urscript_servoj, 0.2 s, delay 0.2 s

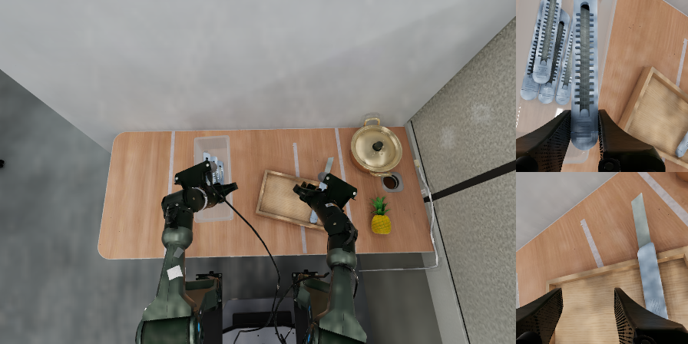R joints -19 67 -29 44 28 -23, 282 -165 112, 65 16 -74, -31 -83 -46, 45. L joints 3 74 -46 -22 50 -3, 269 112 127, 34 -25 -91, 25 -90 35, 24. Camera 62 -3 931, 32 0 -95, -1 -100 0
servoj([-0.3267, 1.1641, -0.5122, 0.7675, 0.4891, -0.3961]) # right
rq_move(139) # right
servoj([0.0527, 1.2869, -0.7960, -0.3829, 0.8800, -0.0460]) # left
rq_move(194) # left

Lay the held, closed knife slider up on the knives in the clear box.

servoj([-0.2649, 1.1072, -0.3521, 0.7695, 0.1234, -0.5622]) # right
rq_move(137) # right
servoj([-0.0787, 1.3075, -0.7382, -0.0605, 0.7340, -0.1684]) # left
rq_move(255) # left
